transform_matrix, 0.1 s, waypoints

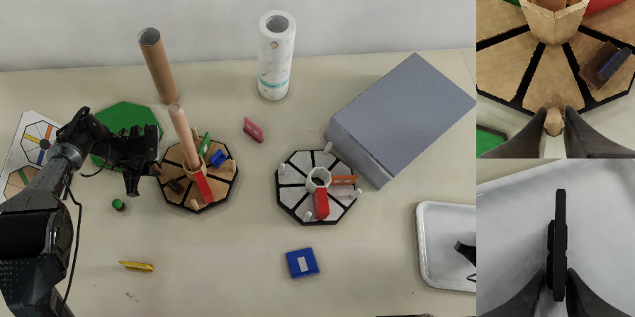R 168 -523 23, 46 -28 -84, -51 -86 1, 17. L 394 217 59, 0 -41 -91, -100 -1 0, 13. Camera 70 22 865, 39 0 -92, -5 -100 -2
right matrix: 0.728 -0.511 0.457 0.168 -0.427 -0.859 -0.282 -0.523 0.537 0.010 -0.844 0.023; gripper: 0.017
left matrix: 0.007 -1.000 0.004 0.394 -0.912 -0.008 -0.410 0.217 0.410 -0.001 -0.912 0.059; gripper: 0.013

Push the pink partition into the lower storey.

right matrix: 0.722 -0.519 0.458 0.168 -0.435 -0.855 -0.284 -0.523 0.539 0.006 -0.842 0.023
left matrix: -0.003 -1.000 -0.002 0.395 -0.913 0.003 -0.407 0.218 0.407 0.001 -0.913 0.059; gripper: 0.000
